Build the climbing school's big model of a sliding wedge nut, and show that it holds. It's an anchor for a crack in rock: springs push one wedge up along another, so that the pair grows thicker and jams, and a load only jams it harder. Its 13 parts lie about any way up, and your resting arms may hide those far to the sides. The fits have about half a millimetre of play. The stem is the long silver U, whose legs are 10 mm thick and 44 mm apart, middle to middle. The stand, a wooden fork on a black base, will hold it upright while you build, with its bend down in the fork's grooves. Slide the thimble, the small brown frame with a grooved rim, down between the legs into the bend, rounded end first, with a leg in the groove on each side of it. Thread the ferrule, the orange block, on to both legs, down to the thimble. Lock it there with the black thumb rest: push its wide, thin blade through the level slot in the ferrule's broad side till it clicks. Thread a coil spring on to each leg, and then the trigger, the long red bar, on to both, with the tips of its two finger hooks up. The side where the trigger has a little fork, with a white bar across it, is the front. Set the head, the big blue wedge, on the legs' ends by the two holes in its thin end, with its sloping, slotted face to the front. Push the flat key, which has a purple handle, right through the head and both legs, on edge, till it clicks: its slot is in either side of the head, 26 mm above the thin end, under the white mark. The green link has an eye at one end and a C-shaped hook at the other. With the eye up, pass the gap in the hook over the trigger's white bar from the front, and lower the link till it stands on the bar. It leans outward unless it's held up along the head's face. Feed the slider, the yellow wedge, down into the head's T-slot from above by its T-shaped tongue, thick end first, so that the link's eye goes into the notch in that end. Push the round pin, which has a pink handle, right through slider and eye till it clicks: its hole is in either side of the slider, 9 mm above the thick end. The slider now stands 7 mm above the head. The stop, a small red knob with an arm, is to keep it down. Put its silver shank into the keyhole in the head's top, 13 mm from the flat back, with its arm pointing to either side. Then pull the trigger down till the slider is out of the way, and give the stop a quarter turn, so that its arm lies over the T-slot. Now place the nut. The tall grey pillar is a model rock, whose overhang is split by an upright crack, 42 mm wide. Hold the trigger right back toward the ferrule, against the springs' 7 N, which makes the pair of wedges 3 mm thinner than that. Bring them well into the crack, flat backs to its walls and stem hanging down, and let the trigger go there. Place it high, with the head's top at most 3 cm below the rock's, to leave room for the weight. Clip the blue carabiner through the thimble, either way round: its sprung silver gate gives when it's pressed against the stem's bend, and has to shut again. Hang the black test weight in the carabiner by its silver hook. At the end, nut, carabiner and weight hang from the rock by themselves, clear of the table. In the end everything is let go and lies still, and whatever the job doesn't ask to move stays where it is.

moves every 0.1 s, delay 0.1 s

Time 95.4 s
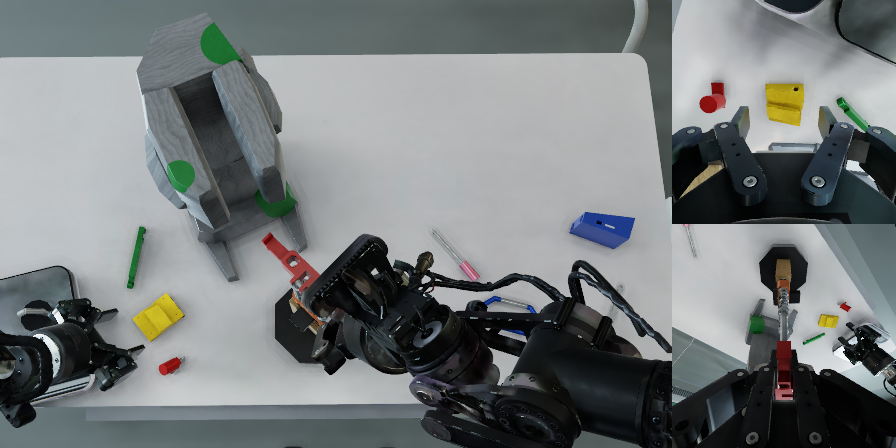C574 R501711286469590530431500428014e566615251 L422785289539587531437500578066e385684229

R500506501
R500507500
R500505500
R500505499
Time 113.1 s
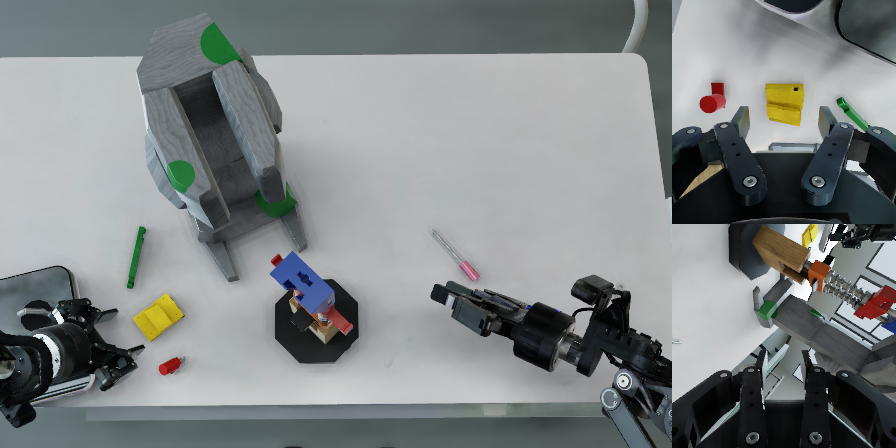C574 R540754298427541554438426473037e620686231 L422785289539587531437500578066e385684229

R550538489513517477500
R551534488511519478500
R553532487509521479500
R553528485507522481500
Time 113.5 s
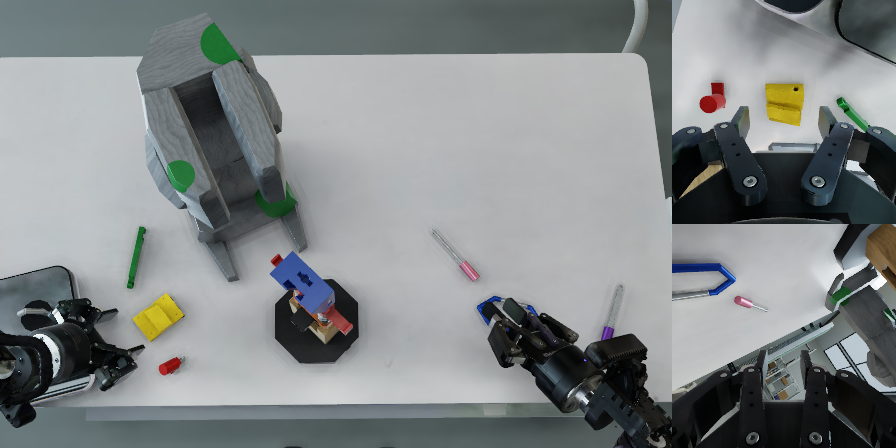C574 R563768295462549578411457483037e621689223 L422785289539587531437500578066e385684229

R554528482505523483500
R552526478502522484500e491526464
R551526473500522485500
R547524469498520486500
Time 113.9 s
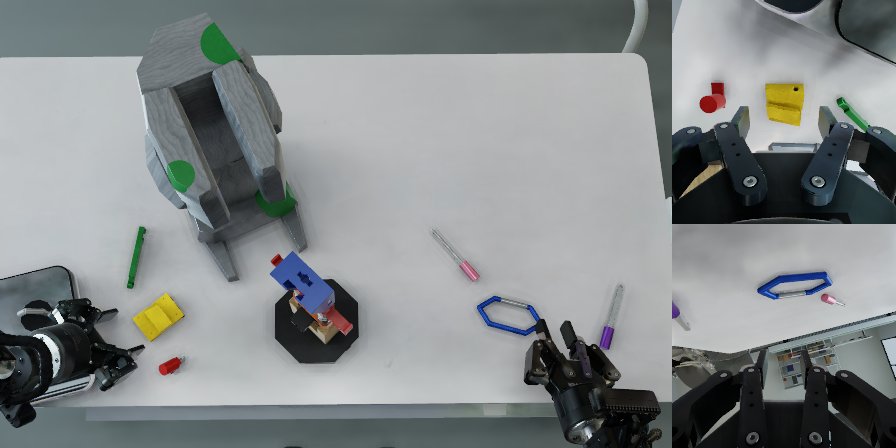C574 R585777288501549587402481511037e617698212 L422785289539587531437500578066e385684229

R540521468498518488500
R533517471498515489500e475521446
R530518468496515490500e469519442
R522518483496510495500
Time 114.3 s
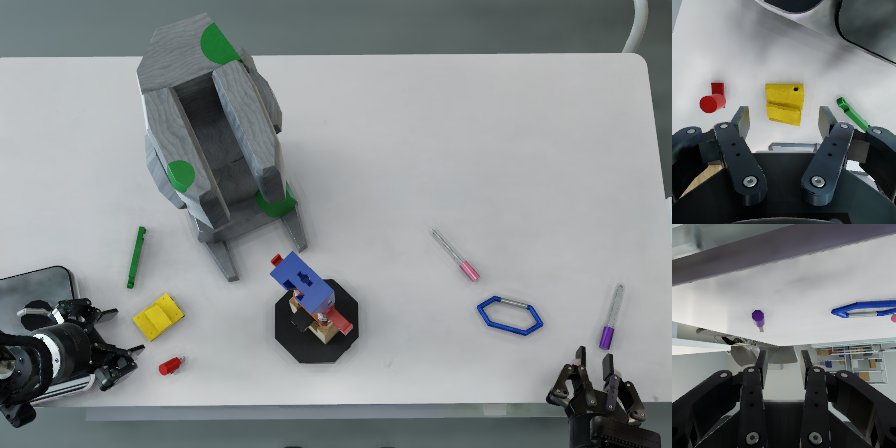C574 R599784277527548583405499532037e610705199 L422785289539587531437500578066e385684229

R514517502498505499500
R506507511e492508500
R501501506e494505496
hold
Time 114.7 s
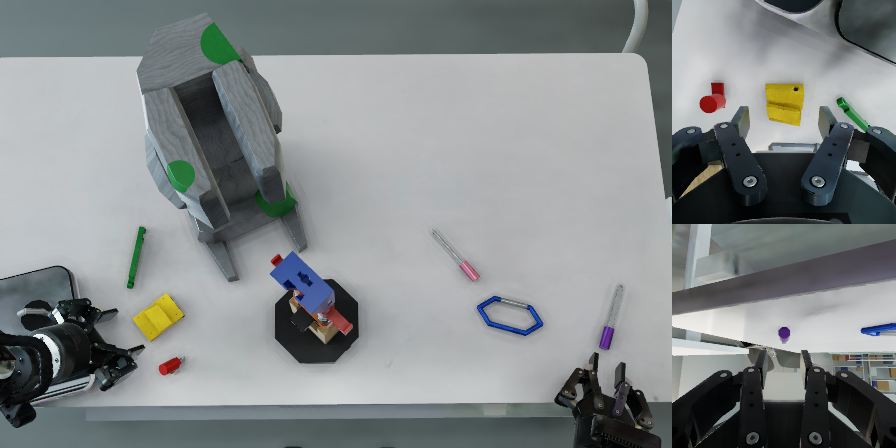C574 R603788278531549581407500536037e605709194 L422785289539587531437500578066e385684229

hold
hold
hold
R502504507
R504509513500499500500
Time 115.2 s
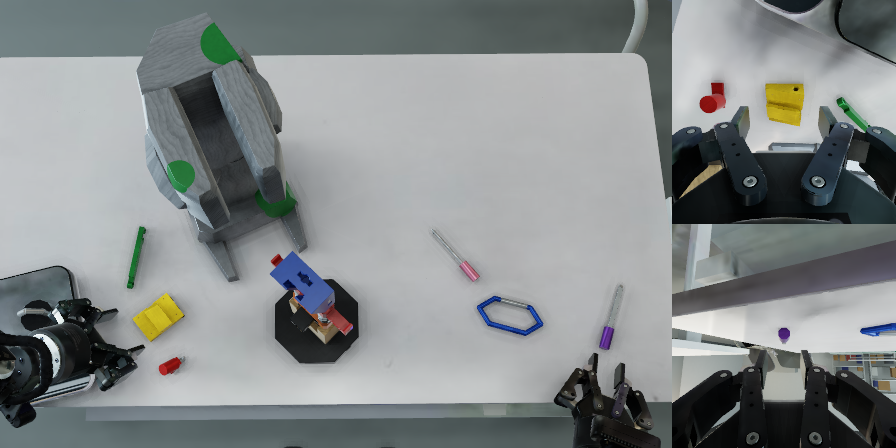C574 R603789278531550581407501536037e604710194 L422785289539587531437500578066e385684229

R506509517
R506509518e489511502
R505508516e487511500
R505508512
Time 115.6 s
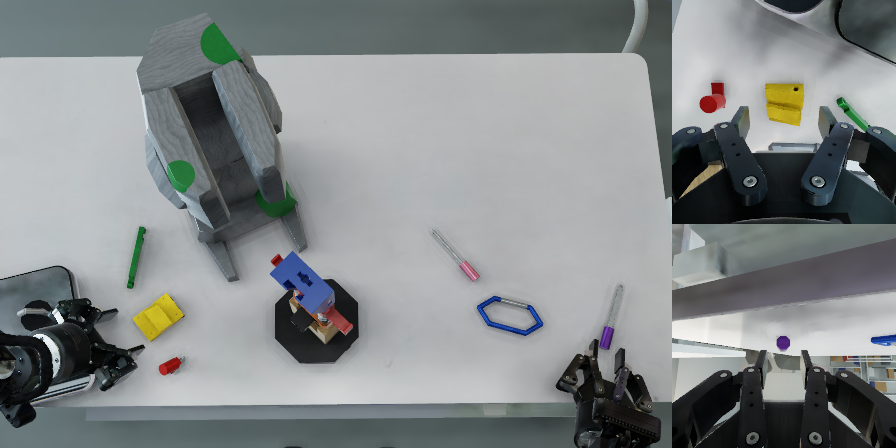C574 R606793285531550581406501535037e601713197 L422785289539587531437500578066e385684229

R503506509
R502503509
R501502506500499500463
R501501504500499500463
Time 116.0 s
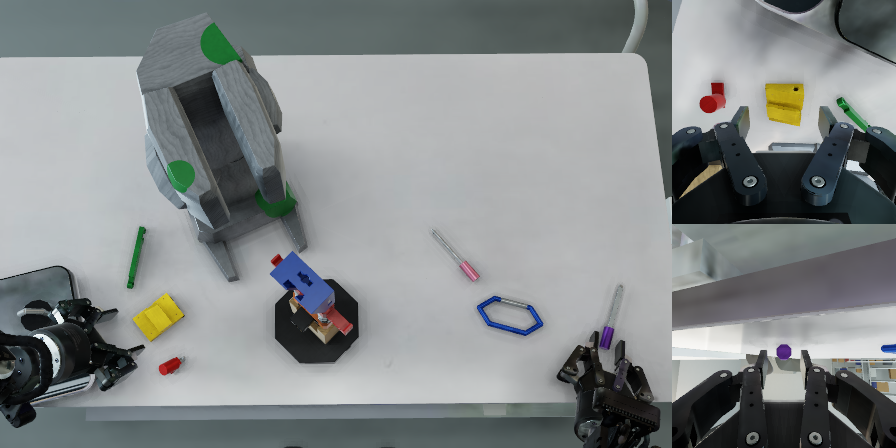C574 R606795288530550581406501535024e599715198 L422785289539587531437500578066e385684229

R501500502500500500476e495502496
R501499501500500500487e495502495
R500500499500501500487
R500500500500500500487
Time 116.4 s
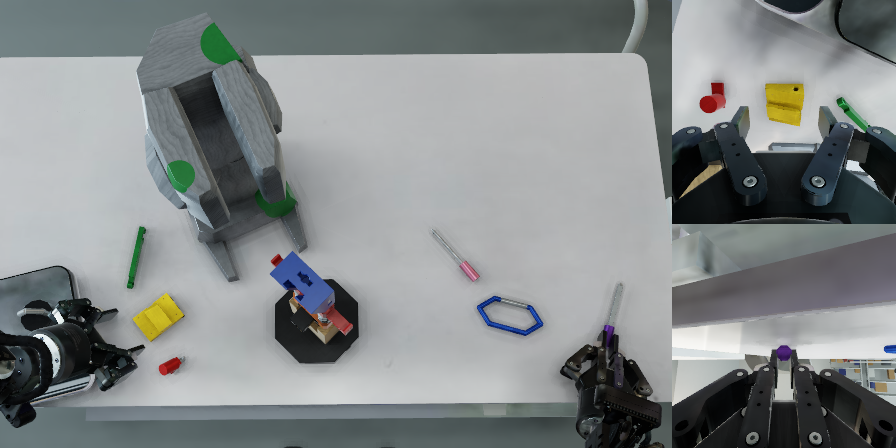C574 R607795288530550581406501534014e598716197 L422785289539587531437500578066e385684229

hold
hold
hold
hold
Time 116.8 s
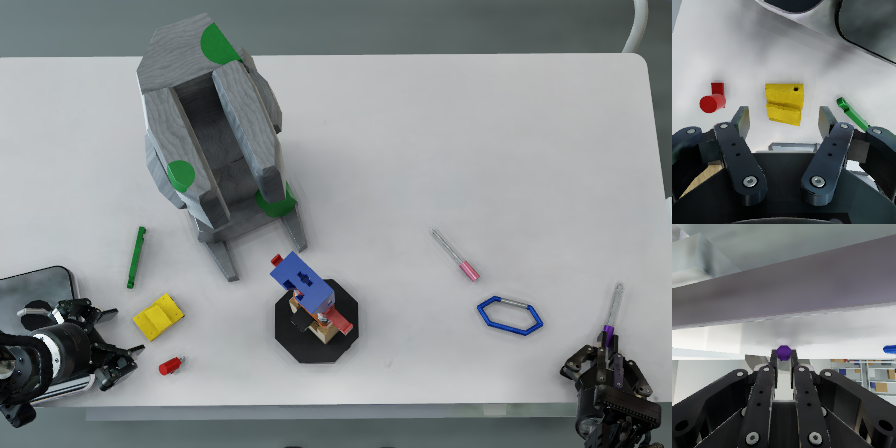C574 R607795288530550581406501534014e600714196 L422785289539587531437500578066e385685229

R500486500 L503507503
R500472500 L506514505
R483467502501494508490 L509517506
R465470503501488516490 L510517507501500499500
R453467501500483522490 L509515507
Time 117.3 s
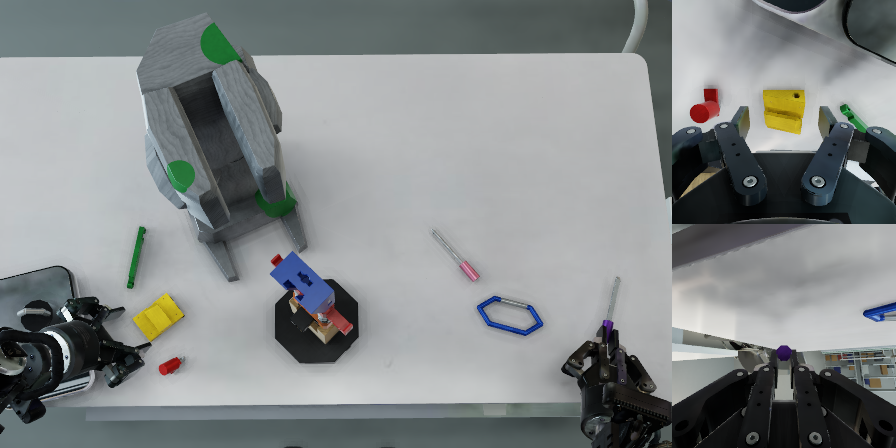C574 R599783289517552584404489526014e606708194 L424791291539586532437500578066e387689231

R448464498499481524490 L508514505
R446462495497481524490 L506510504
R446462492495481524490 L505508503
R446461490493481524490e523466515 L503505502500500500460
